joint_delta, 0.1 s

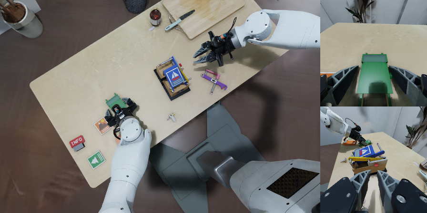R joints -2 -42 -29 -77 71 -3 38, 507 -100 133, 23 77 -59, 96 -30 -1, 14. L joints 23 -35 19 -88 -103 -7 35, 544 303 16, 76 9 -65, 12 -99 0, 78. Camera 304 207 903, 14 -9 -99, -52 -85 0

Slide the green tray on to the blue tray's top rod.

R500500500500500500500499 L501499499501500499499497
